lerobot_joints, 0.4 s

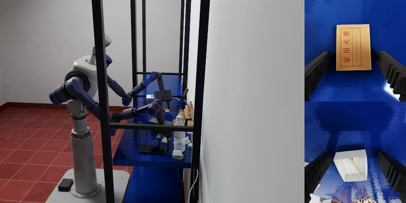R joints -37 114 115 -99 -20 115 93, 558 -252 17, 11 23 -97, -90 43 0, 56. L joints 25 85 -75 -91 -39 106 34, 536 300 18, 22 -45 -86, -90 -44 0, 55. Camera 641 -1775 836, -10 93 -34, 99 10 0
{"right_j1.pos": -36.9, "right_j2.pos": 114.3, "right_j3.pos": 115.4, "right_j4.pos": -98.9, "right_j5.pos": -19.7, "right_j6.pos": 115.0, "right_j7.pos": 93.0, "right_grip.pos": 68, "left_j1.pos": 25.3, "left_j2.pos": 84.9, "left_j3.pos": -74.8, "left_j4.pos": -90.7, "left_j5.pos": -39.2, "left_j6.pos": 105.7, "left_j7.pos": 33.9, "left_grip.pos": 67}

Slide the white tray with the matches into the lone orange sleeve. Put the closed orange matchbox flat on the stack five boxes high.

{"right_j1.pos": -36.9, "right_j2.pos": 114.2, "right_j3.pos": 115.5, "right_j4.pos": -98.7, "right_j5.pos": -19.6, "right_j6.pos": 114.9, "right_j7.pos": 92.9, "right_grip.pos": 60, "left_j1.pos": 25.5, "left_j2.pos": 85.0, "left_j3.pos": -74.8, "left_j4.pos": -90.8, "left_j5.pos": -38.9, "left_j6.pos": 105.7, "left_j7.pos": 33.6, "left_grip.pos": 59}
